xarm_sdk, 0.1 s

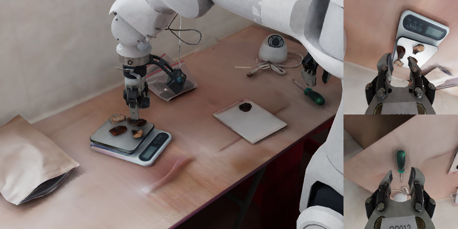R 330 -266 59, -5 2 -100, 42 91 0, 45. L 542 211 66, 0 0 -100, -64 77 0, 41. Camera -253 815 732, 61 -56 -56, -67 -74 0
right.set_servo_cartesian([329.5, -265.5, 58.8, -179.8, -2.9, 154.9])
right.set_gripper_position(301)
left.set_servo_cartesian([541.6, 211.0, 65.9, 179.9, 0.0, -140.0])
left.set_gripper_position(274)

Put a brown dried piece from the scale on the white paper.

right.set_servo_cartesian([329.5, -265.5, 58.8, -179.8, -2.9, 155.0])
right.set_gripper_position(312)
left.set_servo_cartesian([542.3, 213.9, 66.0, 179.8, 0.2, -140.2])
left.set_gripper_position(277)
